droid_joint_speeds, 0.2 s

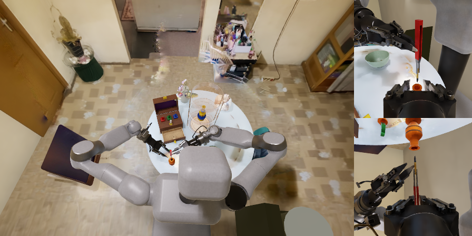R joints -149 -45 88 105 -107 -23 49, 267 86 206, -43 88 -20, -90 -44 1, 11. L joints -33 -26 93 -100 -56 -23 69, 277 112 128, -43 -77 -47, -87 49 0, 31. Camera -93 43 1331, 48 2 -88, 5 -100 0

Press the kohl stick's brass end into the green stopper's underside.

[0.00, 0.00, 0.00, 0.00, 0.00, 0.00, 0.00, 0.95, 0.02, -0.02, 0.01, -0.04, 0.03, 0.01, -0.07, 0.65]
